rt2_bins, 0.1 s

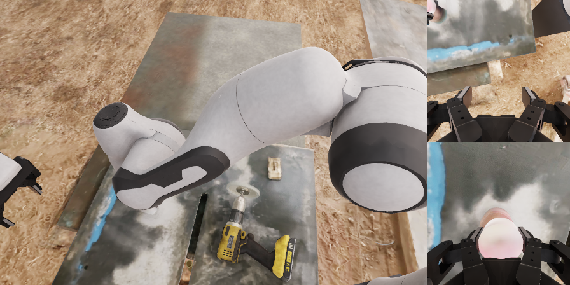R 396 175 66, 0 -3 -100, -25 -97 3, 48. L 331 415 226, 0 0 -100, -83 55 0, 70. Camera 7 61 782, 59 -12 -80, -19 -98 0

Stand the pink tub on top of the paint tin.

0 128 128 126 128 128 128 230 128 128 128 128 128 128 44
